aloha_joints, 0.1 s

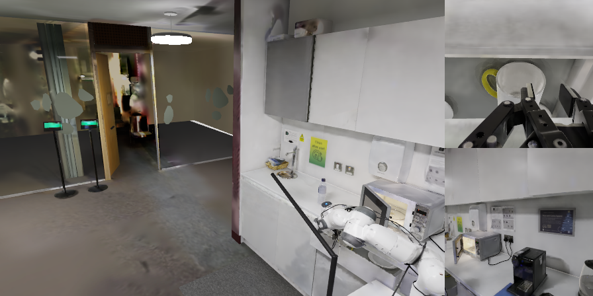R joints -53 -65 122 -99 40 143 57, 665 -227 -90, 5 -44 -90, 100 7 3, 36. Camera -409 1308 1060, 84 -47 -27, -49 -87 0
[-0.930, -1.126, 2.133, -1.720, 0.699, 2.498, 0.992, 0.41]

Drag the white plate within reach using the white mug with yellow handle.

[-0.925, -1.158, 2.112, -1.694, 0.659, 2.454, 1.051, 0.41]
